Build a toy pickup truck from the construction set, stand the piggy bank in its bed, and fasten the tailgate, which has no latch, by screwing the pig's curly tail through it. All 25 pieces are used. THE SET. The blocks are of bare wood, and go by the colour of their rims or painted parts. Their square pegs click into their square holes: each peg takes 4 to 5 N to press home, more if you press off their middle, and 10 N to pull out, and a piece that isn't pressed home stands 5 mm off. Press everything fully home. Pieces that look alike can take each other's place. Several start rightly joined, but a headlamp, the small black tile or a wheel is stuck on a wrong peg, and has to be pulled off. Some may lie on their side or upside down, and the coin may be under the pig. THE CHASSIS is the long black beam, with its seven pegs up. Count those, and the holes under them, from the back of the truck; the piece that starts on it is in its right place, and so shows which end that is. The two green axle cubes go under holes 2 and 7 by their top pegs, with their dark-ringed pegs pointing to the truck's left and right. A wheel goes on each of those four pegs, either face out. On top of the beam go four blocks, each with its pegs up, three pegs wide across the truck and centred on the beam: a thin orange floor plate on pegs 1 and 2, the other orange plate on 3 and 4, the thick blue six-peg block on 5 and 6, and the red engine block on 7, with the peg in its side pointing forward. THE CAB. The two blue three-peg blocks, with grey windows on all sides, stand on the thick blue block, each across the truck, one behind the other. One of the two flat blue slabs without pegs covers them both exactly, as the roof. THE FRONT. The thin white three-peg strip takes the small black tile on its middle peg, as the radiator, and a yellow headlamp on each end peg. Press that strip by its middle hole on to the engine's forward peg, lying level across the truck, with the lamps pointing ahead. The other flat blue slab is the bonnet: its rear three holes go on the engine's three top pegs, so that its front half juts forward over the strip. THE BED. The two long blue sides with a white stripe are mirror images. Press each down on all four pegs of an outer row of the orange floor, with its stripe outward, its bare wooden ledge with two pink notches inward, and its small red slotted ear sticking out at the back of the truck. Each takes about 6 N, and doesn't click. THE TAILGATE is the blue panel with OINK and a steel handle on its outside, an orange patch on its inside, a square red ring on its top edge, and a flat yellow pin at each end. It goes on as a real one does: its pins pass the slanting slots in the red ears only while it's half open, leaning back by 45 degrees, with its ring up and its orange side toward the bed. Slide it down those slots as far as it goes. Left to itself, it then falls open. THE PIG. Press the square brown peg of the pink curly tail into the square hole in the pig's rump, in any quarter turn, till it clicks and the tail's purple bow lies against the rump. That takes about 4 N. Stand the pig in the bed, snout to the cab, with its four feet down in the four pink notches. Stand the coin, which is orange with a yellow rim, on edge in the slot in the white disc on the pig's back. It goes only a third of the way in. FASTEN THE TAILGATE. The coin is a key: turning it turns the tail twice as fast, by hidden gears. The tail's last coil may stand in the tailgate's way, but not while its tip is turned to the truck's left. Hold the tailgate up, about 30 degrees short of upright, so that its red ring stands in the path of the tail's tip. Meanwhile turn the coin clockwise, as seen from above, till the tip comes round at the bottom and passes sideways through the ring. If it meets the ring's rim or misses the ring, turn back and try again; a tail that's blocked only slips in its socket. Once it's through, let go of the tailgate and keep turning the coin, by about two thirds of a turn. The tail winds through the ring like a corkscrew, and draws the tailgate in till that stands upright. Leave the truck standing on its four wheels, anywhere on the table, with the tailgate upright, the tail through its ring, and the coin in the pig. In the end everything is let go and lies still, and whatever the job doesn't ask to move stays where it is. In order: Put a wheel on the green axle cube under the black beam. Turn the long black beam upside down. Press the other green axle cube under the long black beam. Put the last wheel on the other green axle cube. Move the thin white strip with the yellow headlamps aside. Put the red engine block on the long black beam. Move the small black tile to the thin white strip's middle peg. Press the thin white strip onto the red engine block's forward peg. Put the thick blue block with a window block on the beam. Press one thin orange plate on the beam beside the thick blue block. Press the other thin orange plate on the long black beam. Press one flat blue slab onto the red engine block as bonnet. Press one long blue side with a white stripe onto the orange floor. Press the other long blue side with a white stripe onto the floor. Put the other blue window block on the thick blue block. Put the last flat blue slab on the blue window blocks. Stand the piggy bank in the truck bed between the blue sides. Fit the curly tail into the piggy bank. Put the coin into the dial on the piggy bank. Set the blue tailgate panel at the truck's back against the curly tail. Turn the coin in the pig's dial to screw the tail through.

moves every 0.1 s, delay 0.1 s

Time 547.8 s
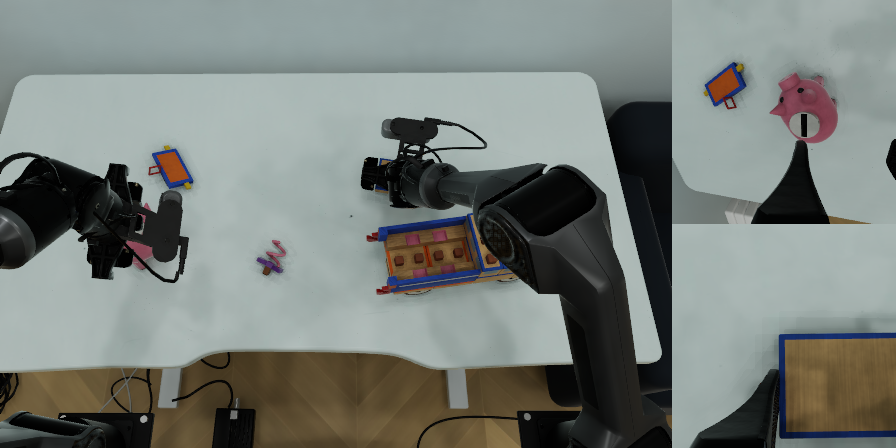C566 R533705363508586551599500485095 L432666320496597526495525403058

R499499498
R500499498
R500499498
R500499498
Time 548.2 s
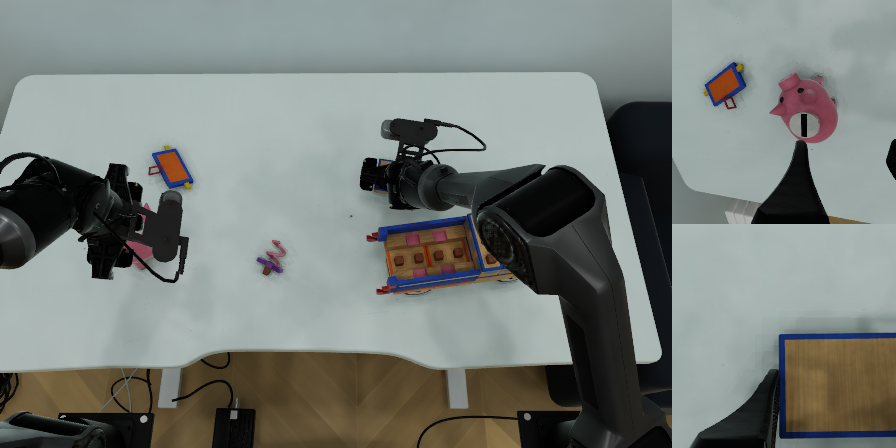C566 R533705363508586551599500484095 L432666320496597526495525403058

R500499498
R500499498
R500499498
R500498500
hold
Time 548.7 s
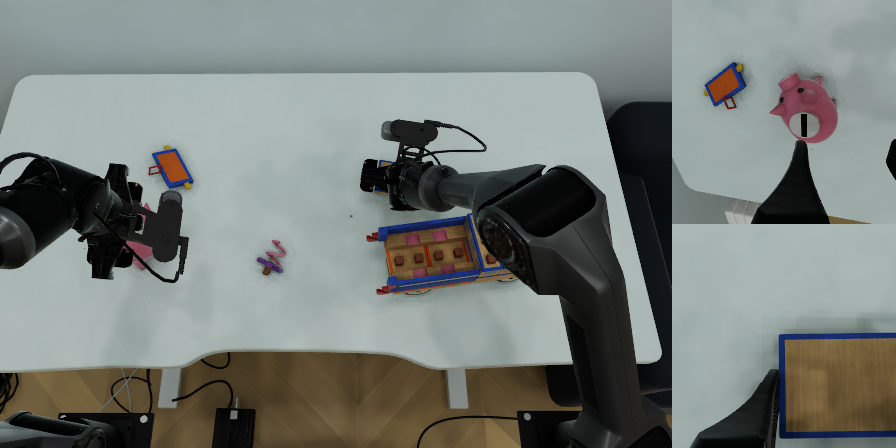C566 R533705362508586550599500485095 L432666320496597526495525403058

hold
hold
hold
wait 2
R500504500
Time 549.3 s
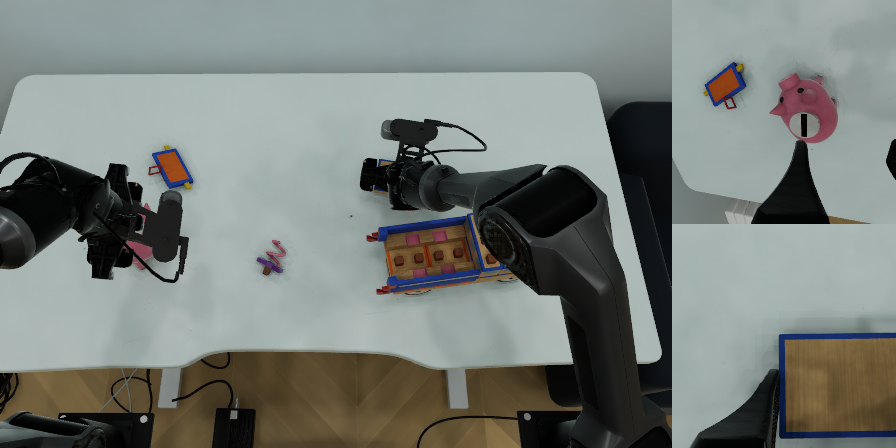C566 R533705362507586551599501485095 L432666320496597526495525403058

R501507500
R501509500
R501512499
R502514499
R502514499
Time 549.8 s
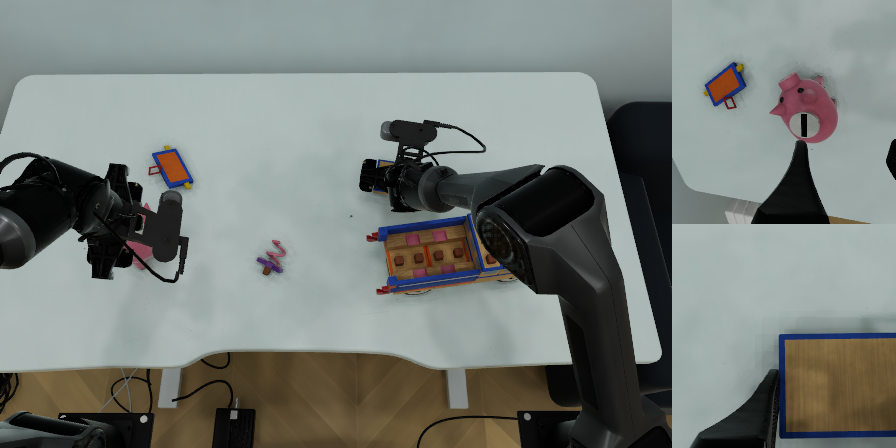C566 R532707362507586551599501485095 L432666320496597526495525403058

R501510499
R501507500
R501505500
R501505500
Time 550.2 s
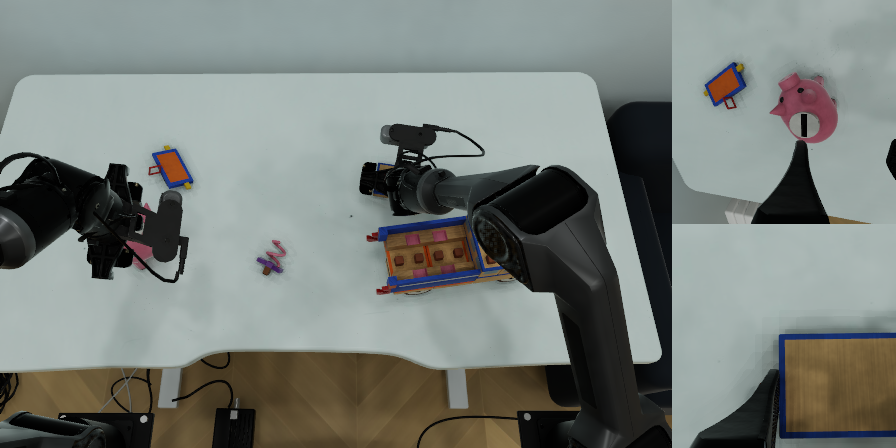C566 R532708362507586551599501485095 L432666320496597526495525403058

R501505500
R501504500
R501504500
R501504500
R501504500
R501504500
R501504500
R501504500
R501504500
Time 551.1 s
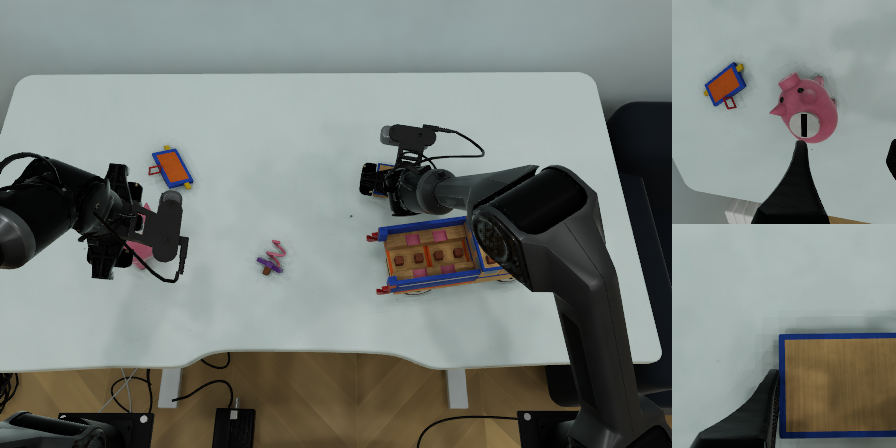C566 R533709362507586551599501485095 L432666320496597526495525403058

R501502501
hold
hold
R500501501501500499514
R500501500501500499505
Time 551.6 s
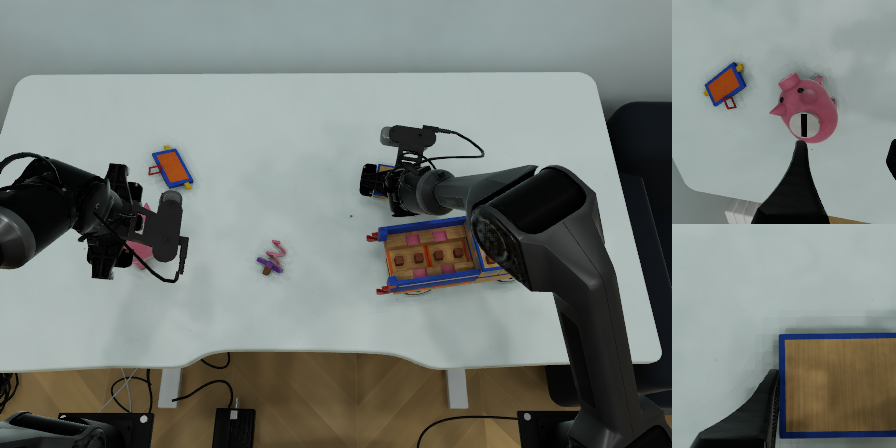C566 R533709362507586551599500485095 L432666320496597526495525403058

hold
hold
hold
hold
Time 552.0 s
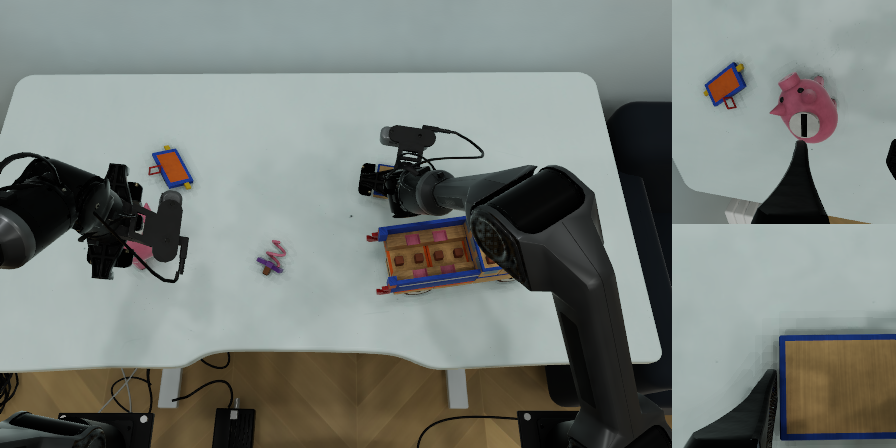C566 R532709362507585551599501485099 L432666320496597526495525403058

hold
hold
hold
hold
hold
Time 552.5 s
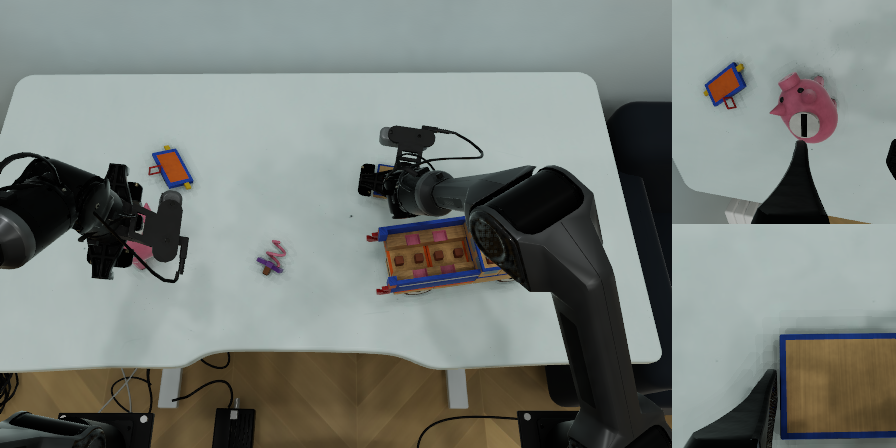C566 R533709362508585552599500485099 L432666320496597526495525403058

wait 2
R499489493
R497476486
R501460487500499498500
R505448492501497495500
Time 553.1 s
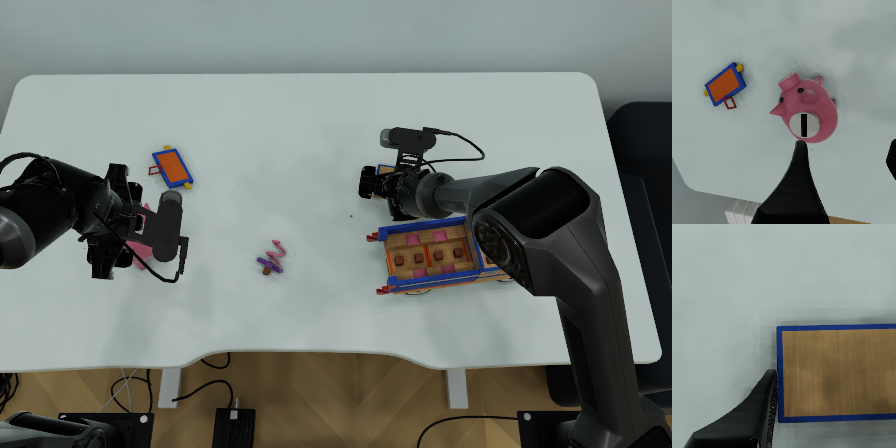C566 R532704359509585551599499485099 L432666320496597526495525403058

R518450500499494490500
R528456505496491486500
R531467507493488484500
R532473509491488485500
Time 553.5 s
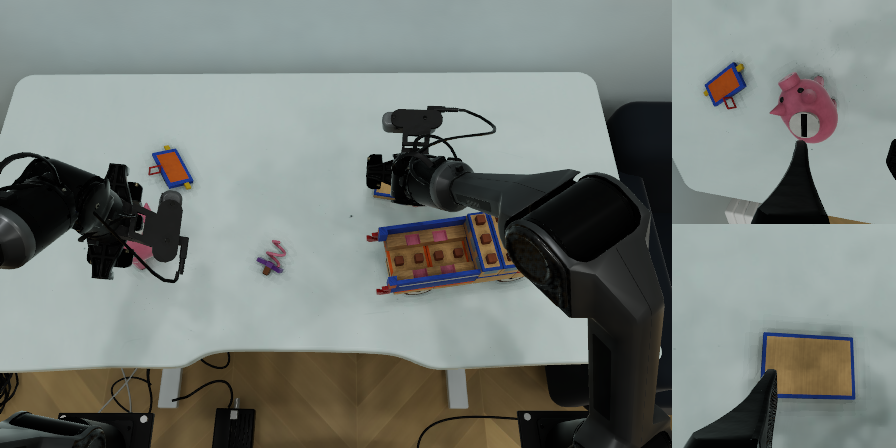C566 R539690359516585550599485495099 L432666320496597526495525403058

R528478510490487487487
R524481509490487488487
R519485507490486489492
R516486507489485490500
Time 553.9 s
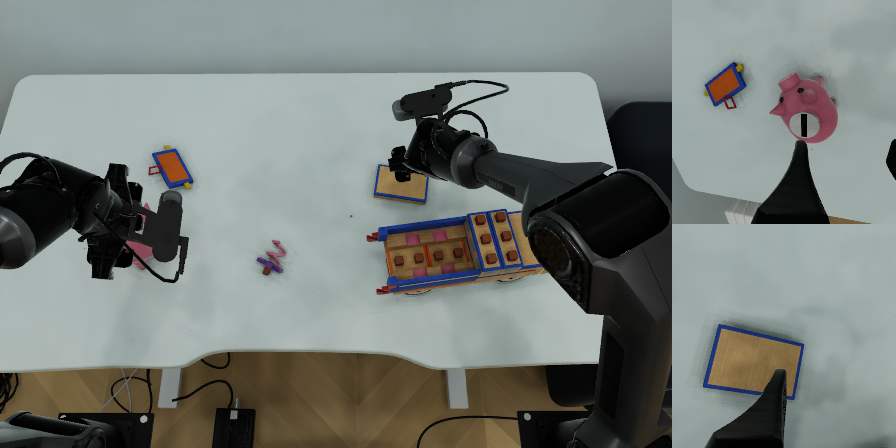C566 R547685361523588542595470512086 L432666320496597526495525403058

R513488506489484492500
R511490506488484493500
R508494504488483495500
R505496504487483496500
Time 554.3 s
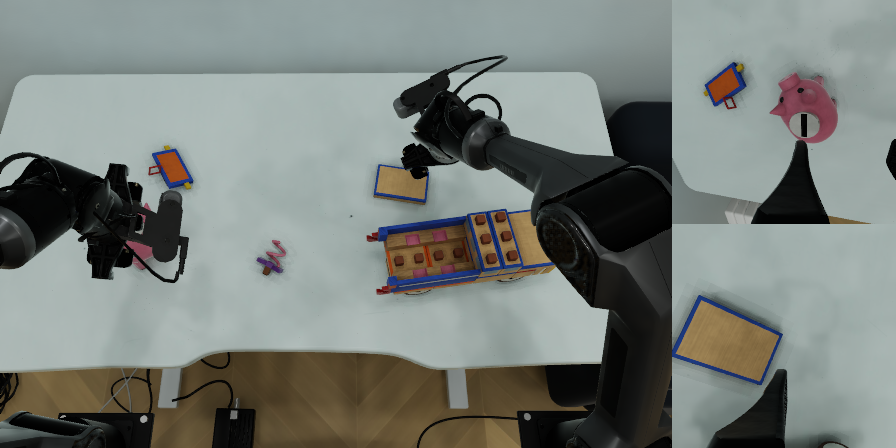C566 R551682362524591534587464533086 L432666320496597526495525403058

R502499503488482497500
R500499503488482498500
R497500503488482499500
R495501503488482500500
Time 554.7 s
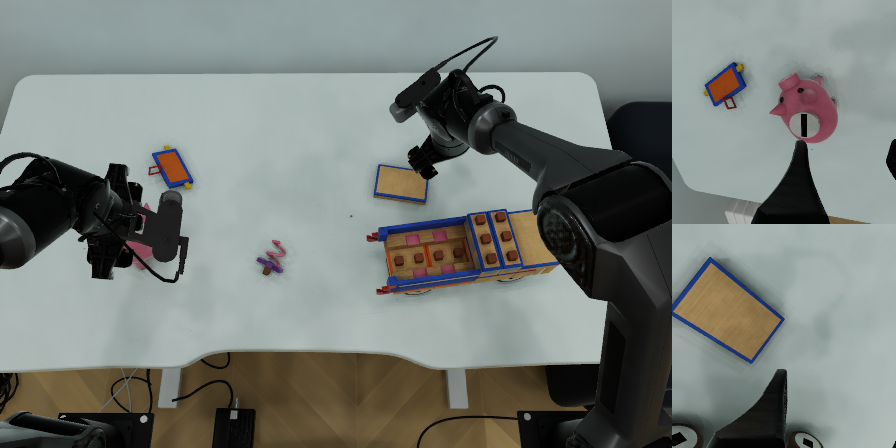C566 R552682362522594525577467555086 L432666320496597526495525403058

R492502503489481501500
R491503503490481502500
R489503503490481503500
R487503503491481504500
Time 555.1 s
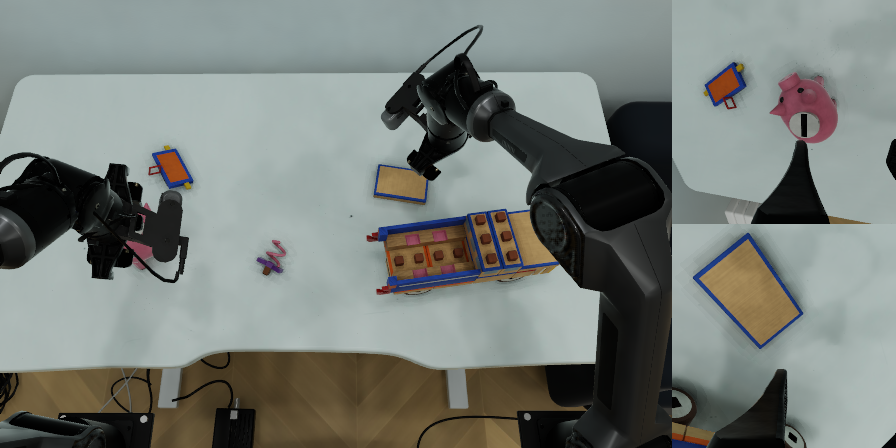C566 R550683362518597518565474572086 L432666320496597526495525403058

R485505503491480505500
R483506503492480506500
R481507503492480506500
R479508502493480507500
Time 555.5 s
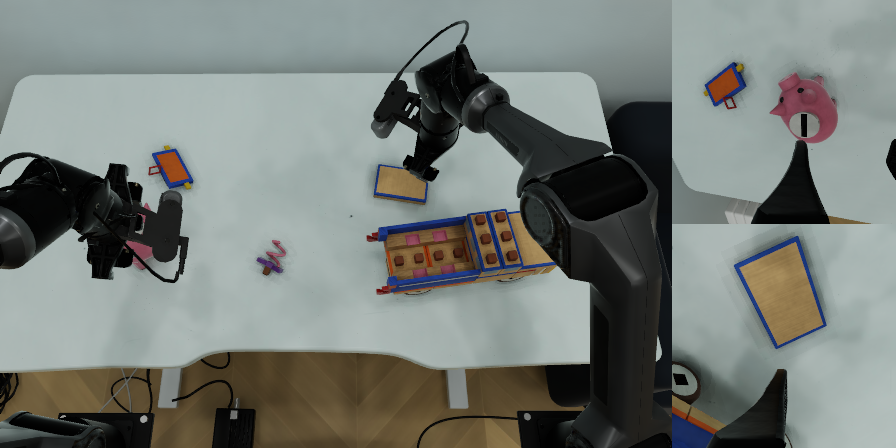C566 R545685362511599509545487588086 L432666320496597526495525403058

R478511502493480507500
R477513501494480507500
R483510502496486506500
R487510502498490505500
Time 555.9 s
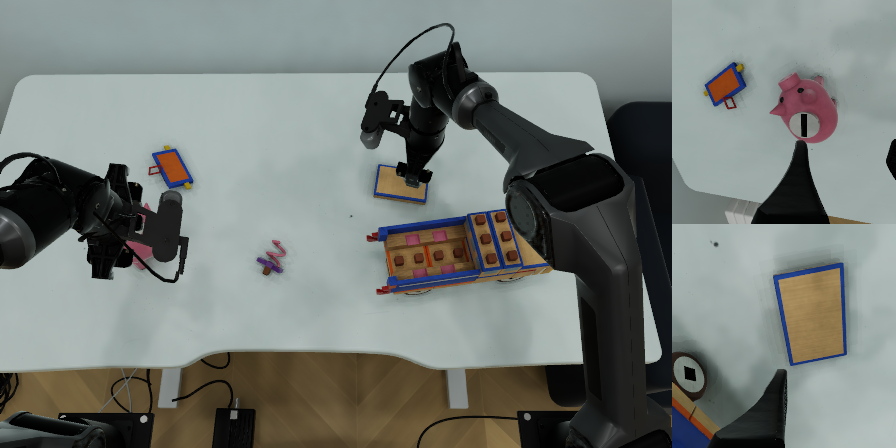C566 R540690362504600502527496596086 L432666320496597526495525403058

R490510502499494504500
R490511503499495504500
R491510504500496504500
R491508505500496504500
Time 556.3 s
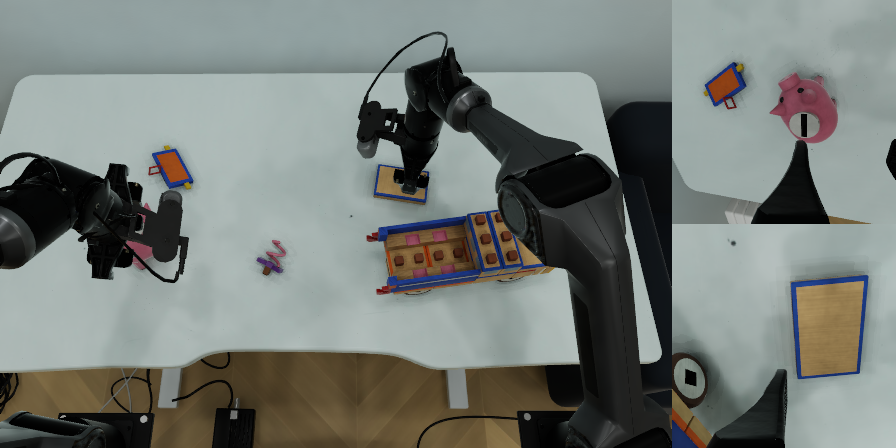C566 R538694361503600499521500598086 L432666320496597526495525403058

R492506505501496504500
R492505505501497504500
R492505505501497504500
R492505505501497503500
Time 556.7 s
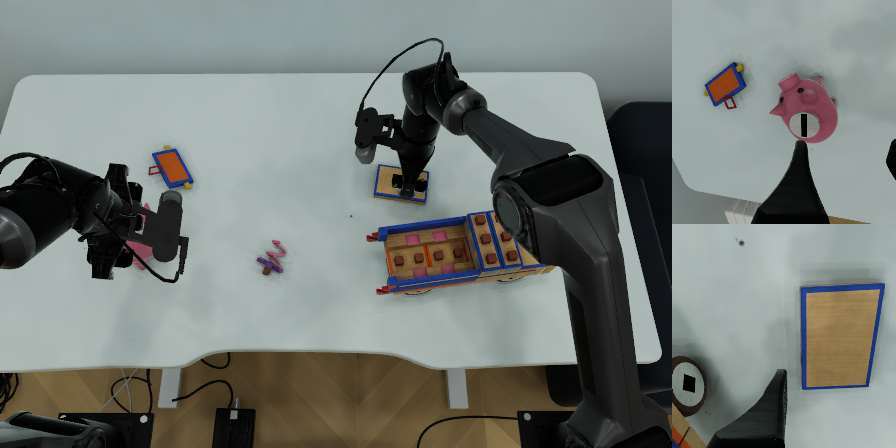C566 R537697361501600497518503598086 L432666320496597526495525403058

R493502506502498503500
R494499506502499503500
R494497506503499503500
R494497506503500503500
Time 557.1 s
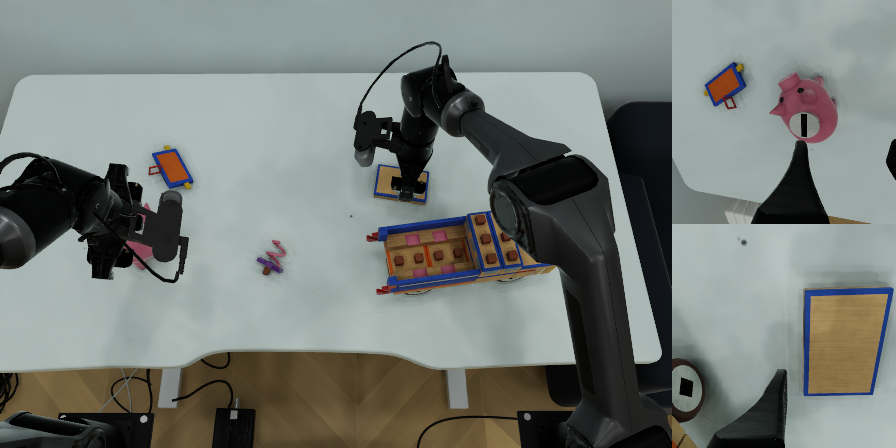C566 R537698361501600497516503599086 L432666320496597526495525403058

R494497506503500503500
R494497505502500503500
R494497505502500503500
R494497505502500503500
R494497505502500503500
R495497505502500502500
R496497505502499502500
R496498505
R497498504
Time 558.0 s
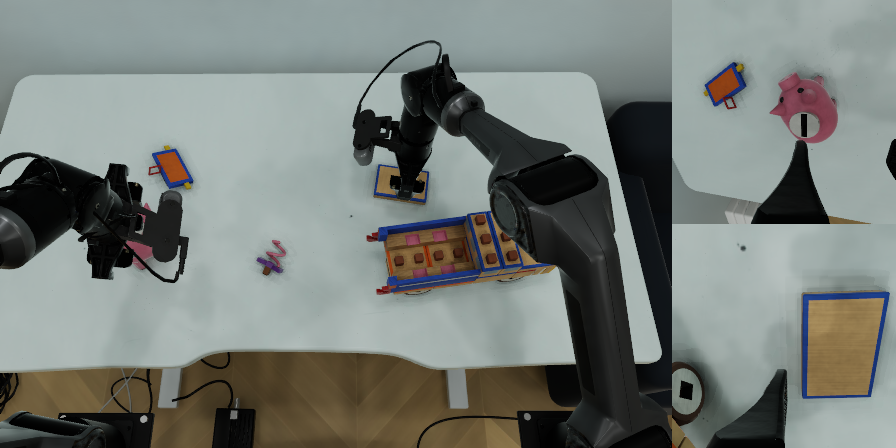C566 R537698361500600497516503599086 L432666320496597526495525403058

R497498504
R497498504
R497498504
R497498504
R497498504
R497498504
R498499503
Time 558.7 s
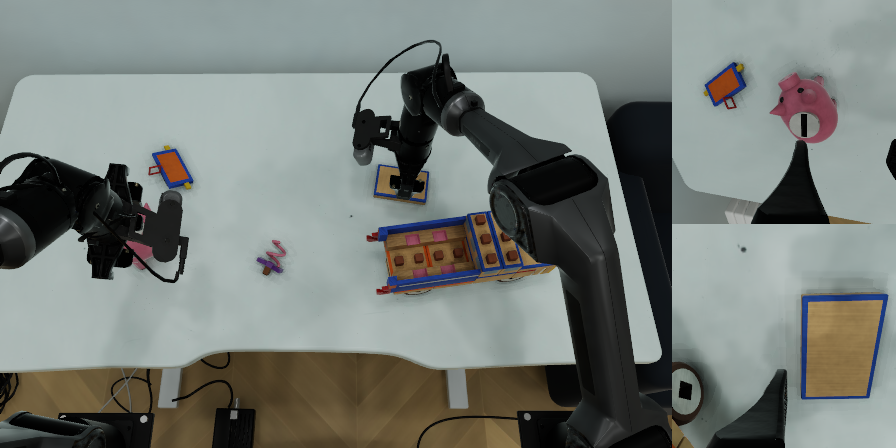C566 R536698362500600497516503599086 L432666320496597526495525403058

R499499502
hold
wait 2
R500507501
R500515501
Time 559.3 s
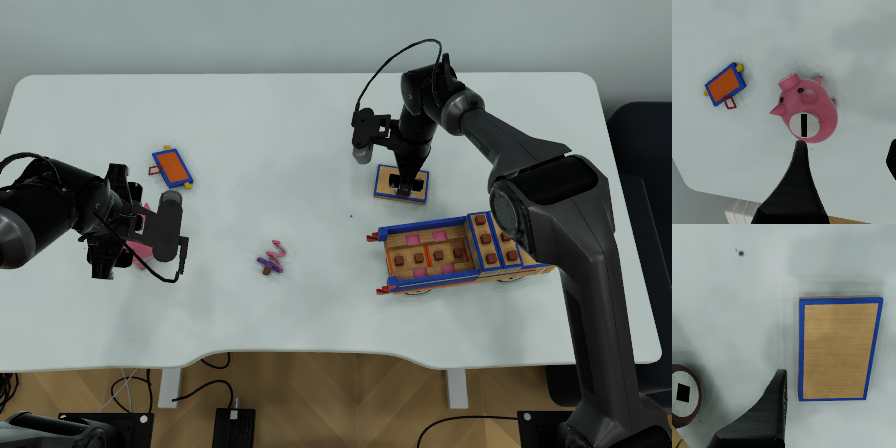C566 R536698362499600498516502599086 L432666320496597526495525403058

R501520501
R501521499
R501518498
R502512498
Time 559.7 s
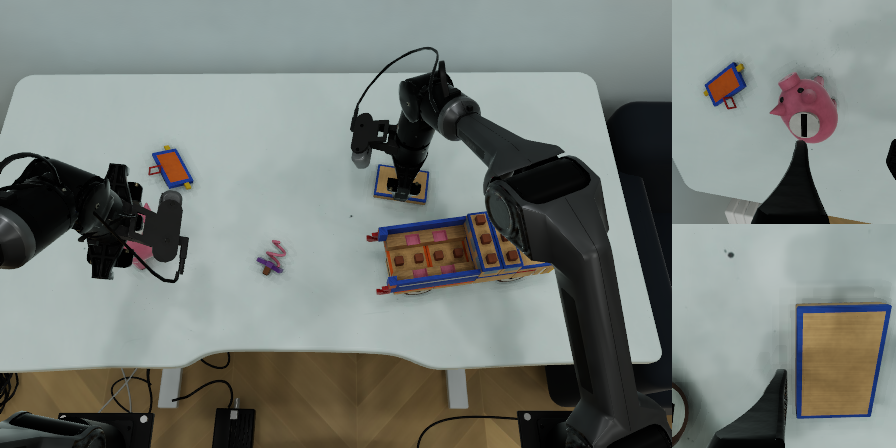C566 R535703363499600499515501599086 L432666320496597526495525403058

R502510498
R502510498
R501512498
R501512498
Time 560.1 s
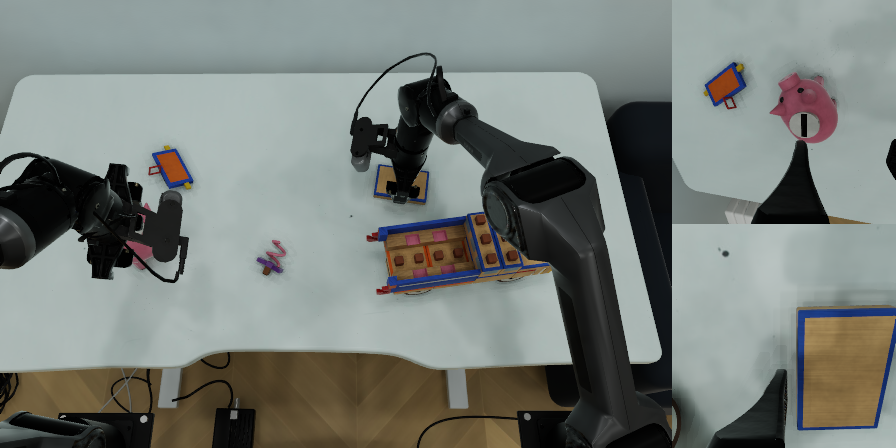C566 R535706363499600499515501599086 L432666320496597526495525403058

R501512498
R501508499
R501505499
R501503499
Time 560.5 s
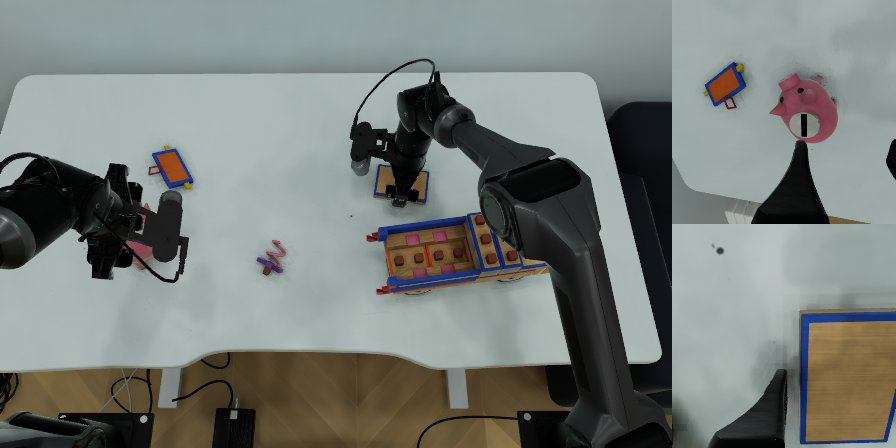C566 R535708362499600499515501599086 L432666320496597526495525403058

R501502499
R501502499
R501502499
R501502499
R501502499
R501502499
R501502499
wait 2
R501501499500499499460
R501501499500499499460
R501501499500499499460
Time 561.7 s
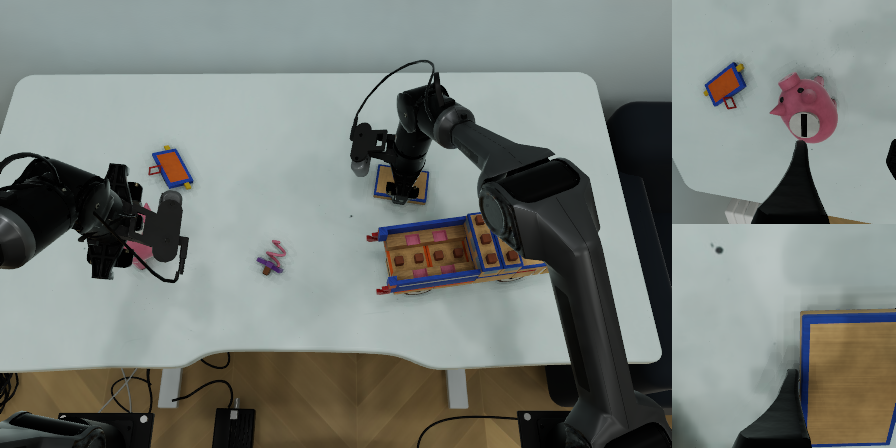C566 R535709362499600499516501599067 L432666320496597526495525403058

R501501499500500499460
R501500499500500499460
R501500499500500499460
hold
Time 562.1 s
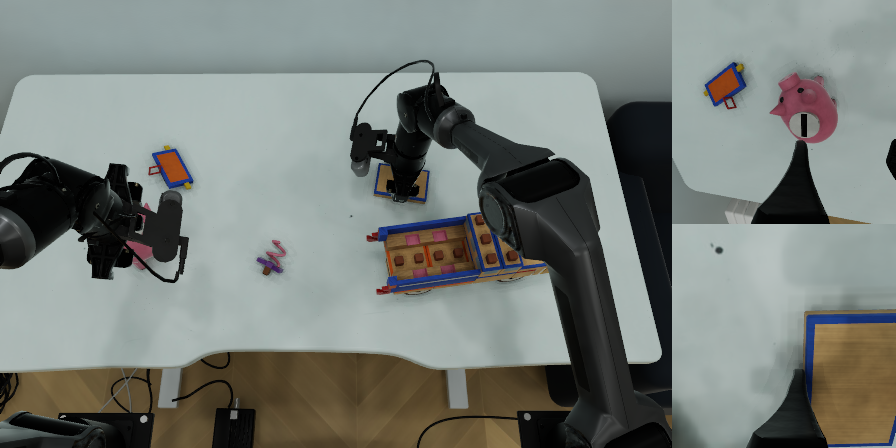C566 R535709362499600499515501599063 L432666320496597526495525403058

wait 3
R502486499
R504470499500502500490
R509454496500509500490
R514442494500515500490
R519444489500520500490
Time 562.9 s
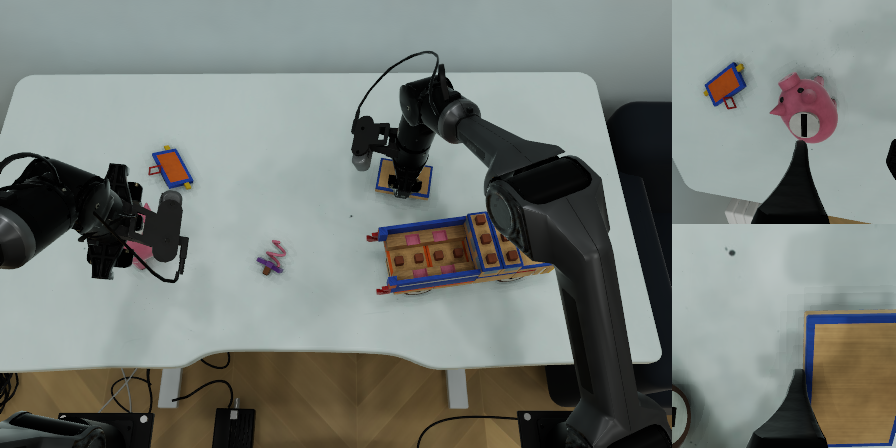C566 R536701361499600499519501598063 L432666320496597526495525403058

R523450487499522500490
R526458484499524500490
R526462483499524500490
R526465481500524500490
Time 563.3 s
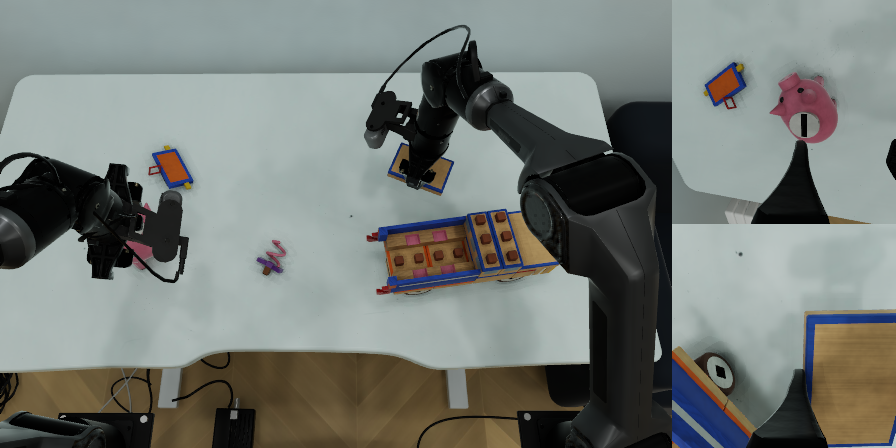C566 R542684356498600499544501590063 L432666320496597526495525403058

R525467480500524500490
R525470479500524500490
R525473479500524500490
R524476478500524500490
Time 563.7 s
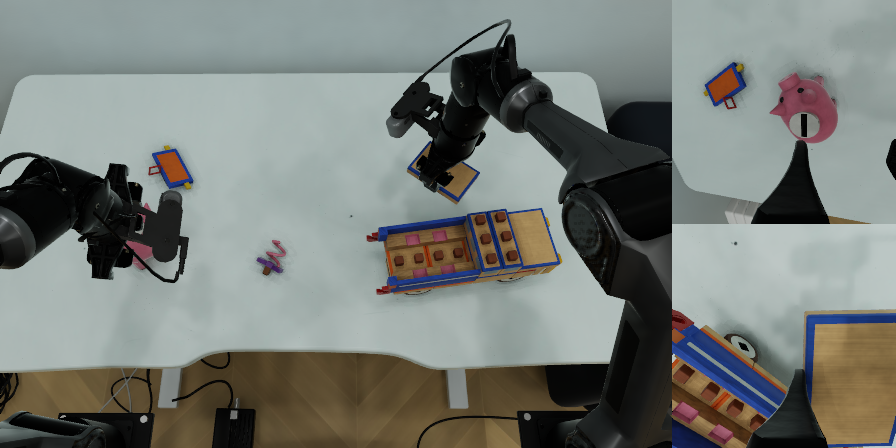C566 R548675348498600499565502576063 L432666320496597526495525403058

R524478477500524500490
R523481476500524500490
R523483476501523500490
R522486476501523500490
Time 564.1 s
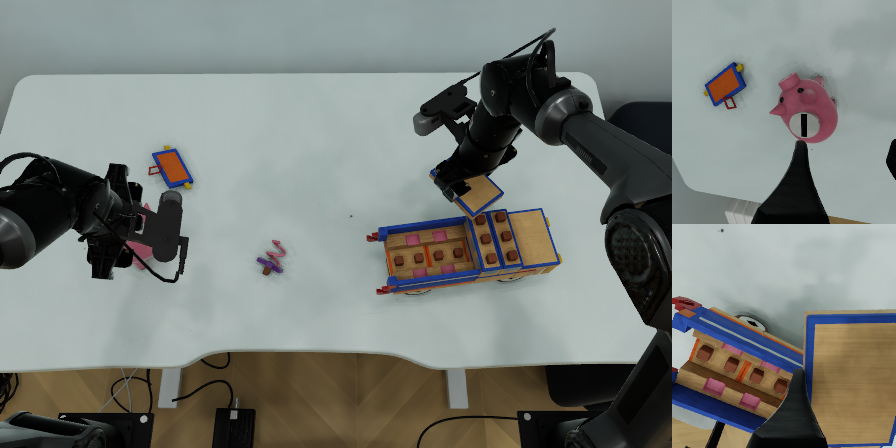C566 R554669339499600498582502557063 L432666320496597526495525403058

R522489476502524501490
R521494476502523501490
R519497478502522501490
R514498485502517500490
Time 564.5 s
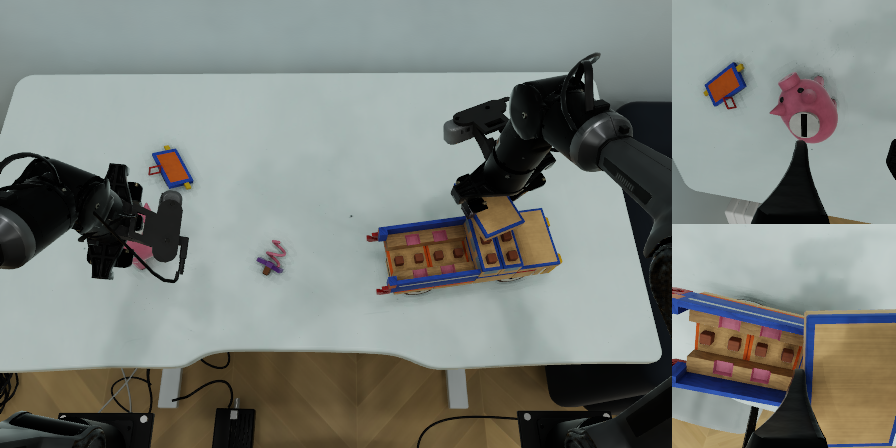C566 R560668329499600498593502536063 L432666320496597526495525403058

R510502490502513500490
R508505494502509500490
R508506495502507500490
R507505497502506500490
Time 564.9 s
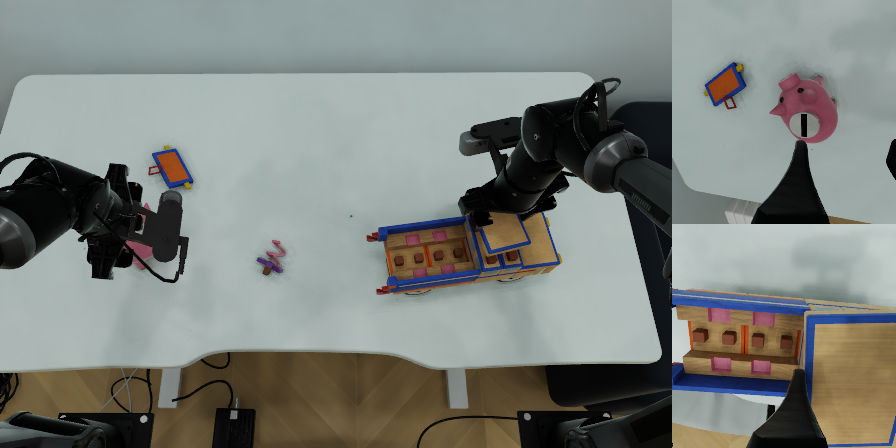C566 R562670326499600498597502526063 L432666320496597526495525403058

R506504498502506500490
R506503499502506500490
R506503499502505500490
R506503499502505500490
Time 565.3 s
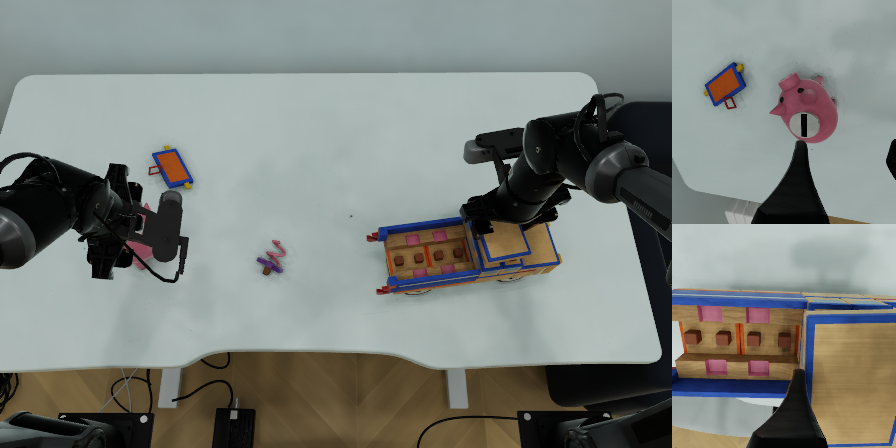C566 R563672323499600499598502520063 L432666320496597526495525403058

R505501500502504500490
R504499502502503500490
R504497503
R504497504
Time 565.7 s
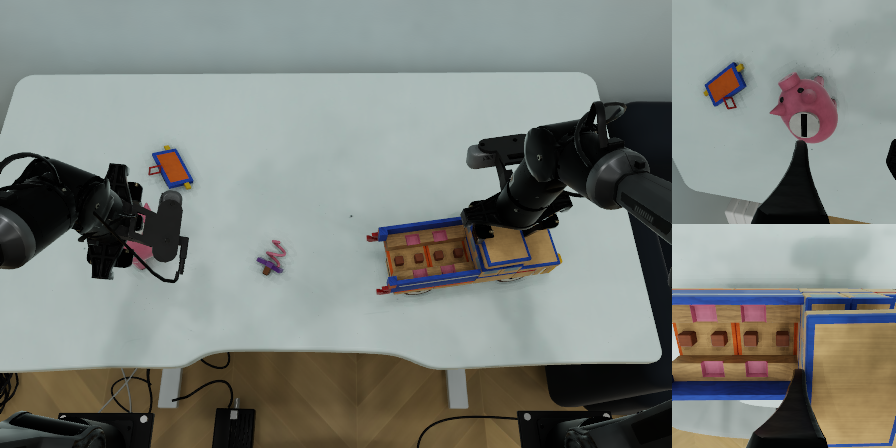C566 R563673322499600499598502518063 L432666320496597526495525403058

R504497503
R503497503
R503497503
R503497504
R503497503
R503497503
R503497504
R503497504
R503497503
R503497504
R503497504
R503497504
R503497504
R503497503
R502497503
R501497503
R501498502
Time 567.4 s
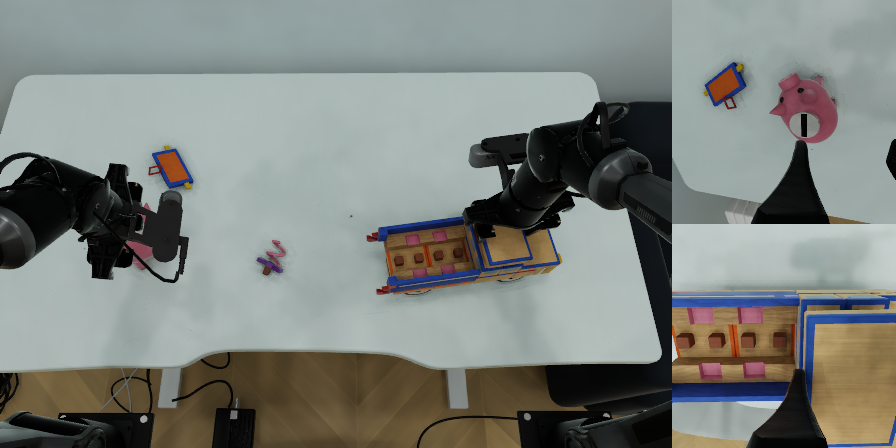C566 R564673323499600500599501517063 L432666320496597526495525403058

R501498502
R501498502
R501498502
R501498502
R501498502
R500499502
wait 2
R500502502
R500505502500501501490
R500506501
R500505500
R499505498
R499505497
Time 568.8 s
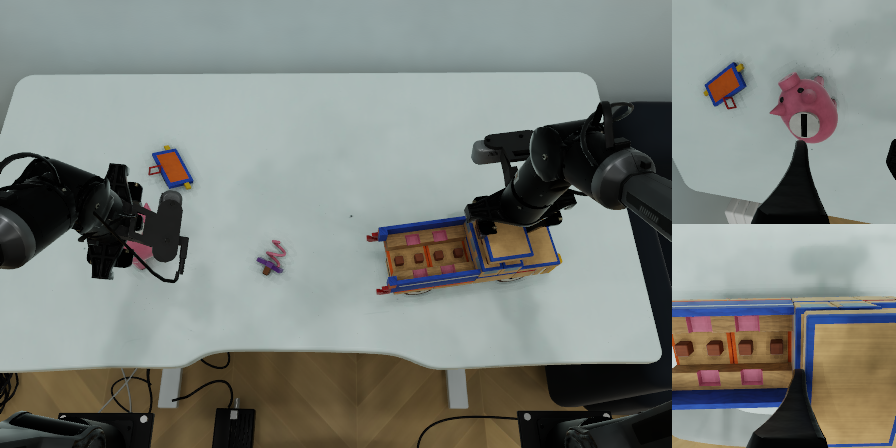C566 R565673324498600502599501516063 L432666320496597526495525403058

R499505497
R499505497
R499505497
R499504497
R499502498
